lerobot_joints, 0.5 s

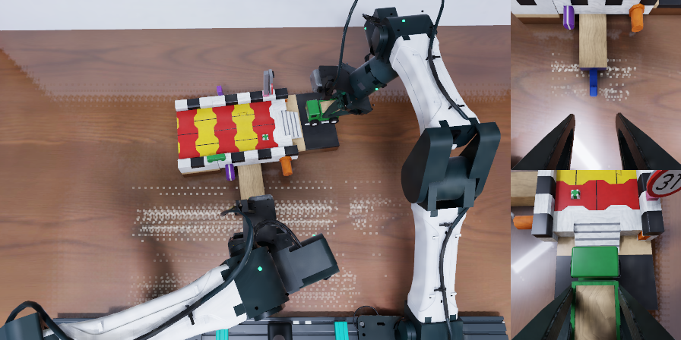R joints 6 143 133 -82 -37 -92, 463 -108 100, -8 59 -81, 99 12 -1, 36. L joints -69 80 58 -58 -28 -73, 172 39 135, 51 6 -86, 12 -99 1, 40. Camera 54 30 794, 35 2 -93, 0 -100 -2
{"right_j1.pos": 6.4, "right_j2.pos": 142.9, "right_j3.pos": 133.1, "right_j4.pos": -82.3, "right_j5.pos": -36.6, "right_j6.pos": -92.1, "right_grip.pos": 39, "left_j1.pos": -69.2, "left_j2.pos": 80.5, "left_j3.pos": 57.9, "left_j4.pos": -57.8, "left_j5.pos": -27.9, "left_j6.pos": -72.5, "left_grip.pos": 44}

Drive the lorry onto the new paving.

{"right_j1.pos": 7.1, "right_j2.pos": 144.0, "right_j3.pos": 131.6, "right_j4.pos": -78.9, "right_j5.pos": -37.1, "right_j6.pos": -91.3, "right_grip.pos": 34, "left_j1.pos": -69.2, "left_j2.pos": 80.5, "left_j3.pos": 57.9, "left_j4.pos": -57.8, "left_j5.pos": -27.9, "left_j6.pos": -72.5, "left_grip.pos": 44}
